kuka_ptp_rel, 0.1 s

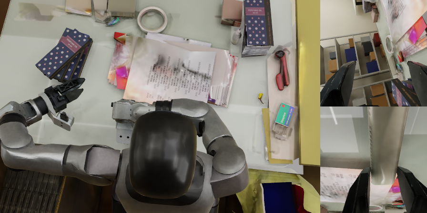R joints -75 12 82 23 -48 6 82, 216 119 54, 34 -1 -94, -2 100 -1, 30. L joints -5 93 -35 25 53 -47 61, 237 254 155, 66 -71 -26, -10 26 -96, 62. Camera -145 -7 1166, 32 4 -95, 11 -99 0

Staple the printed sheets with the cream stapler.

R: PTP_REL {A1 -0.37, A2 0.22, A3 -0.12, A4 1.80, A5 0.32, A6 -1.10, A7 -1.03}
R: GRIP(0.0)
L: GRIP(62.3)
